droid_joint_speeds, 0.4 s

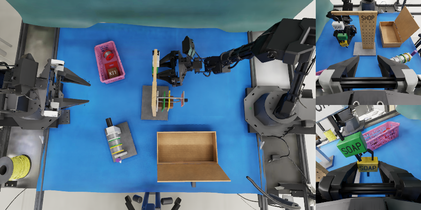R joints -31 30 41 -39 -68 35, 145 -8 68, -5 99 -15, 94 0 -34, 43. L joints 2 -57 62 -7 16 6, 0 196 250, -1 -90 -44, -100 0 0, 42. Camera -132 -15 771, 19 0 -98, 2 -100 1

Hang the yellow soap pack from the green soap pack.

[0.10, -0.02, 0.08, 0.12, -0.02, -0.06, 0.51, 0.00, 0.00, 0.00, 0.00, 0.00, 0.00, 0.35]
